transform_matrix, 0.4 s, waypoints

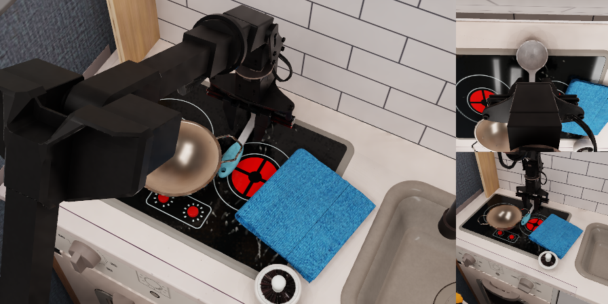R 388 65 21, -2 -2 -100, 14 -99 1, 25. Camera 38 -153 595, 45 31 -84, 57 -82 0
matrix: 0.991 0.135 -0.020 0.388 0.135 -0.991 -0.015 0.065 -0.022 0.012 -1.000 0.021; gripper: 0.025

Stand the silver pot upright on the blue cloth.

matrix: 0.982 -0.175 -0.066 0.333 -0.187 -0.932 -0.311 0.129 -0.007 0.318 -0.948 0.061; gripper: 0.032
